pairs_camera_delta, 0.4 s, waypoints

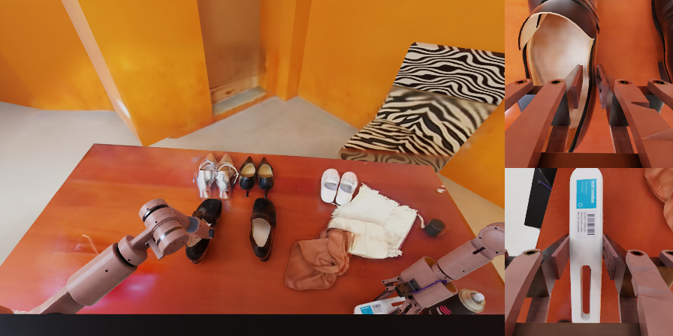R 363 385 664, -39 73 55, -19 -65 73, 35. L -148 222 788, 16 41 90, 98 1 -18, 17. Base. Camera 803, 0 -68 -73

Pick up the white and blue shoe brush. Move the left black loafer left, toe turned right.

R: position x=-1 y=-3 z=-2 rotation rx=+0.2 ry=-0.2 rz=-0.1 grip=-35 | L: position x=+1 y=-1 z=-1 rotation rx=+0.0 ry=+0.2 rz=-0.1 grip=-17 | base forward=+0 left=+0 turn_left=+0.0
